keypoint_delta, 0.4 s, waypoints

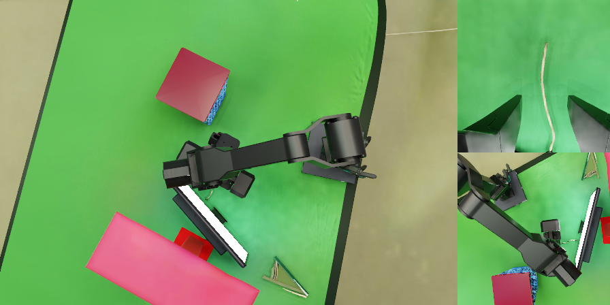R -31 962 38, 1 100 0, 88 -1 -47, 34. Camera 1005, 0 100 9, 100 0 0

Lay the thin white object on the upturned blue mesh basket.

R499533499505500498497500503
